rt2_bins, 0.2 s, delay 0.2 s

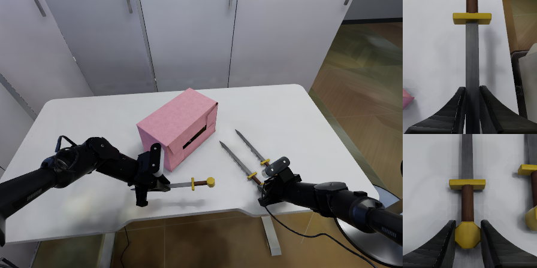R 265 -223 23, 55 29 -78, 48 -88 0, 22. L 263 73 74, 4 -58 -81, -100 2 -7, 12. Camera -15 -10 607, 65 -5 -76, -7 -100 0

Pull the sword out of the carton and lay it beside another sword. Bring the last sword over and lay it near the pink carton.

0 128 128 128 128 128 128 255 127 127 122 128 128 128 255
